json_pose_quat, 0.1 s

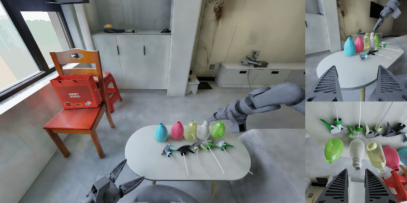R 589 -335 197, 56 11 -82, -21 98 0, 50. L 343 125 90, 74 -62 -26, -64 -76 0, 119. Base. Camera 41 23 734, 81 1 -59, 0 -100 -1
{"right": {"position": [0.589, -0.335, 0.197], "rotation": [0.297, -0.099, 0.949, 0.029], "gripper": 0.050}, "left": {"position": [0.343, 0.125, 0.090], "rotation": [0.208, 0.745, -0.272, 0.573], "gripper": 0.119}, "base": [0.000, 0.000, 0.000]}

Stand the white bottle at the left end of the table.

{"right": {"position": [0.601, -0.330, 0.176], "rotation": [0.297, -0.100, 0.949, 0.031], "gripper": 0.052}}
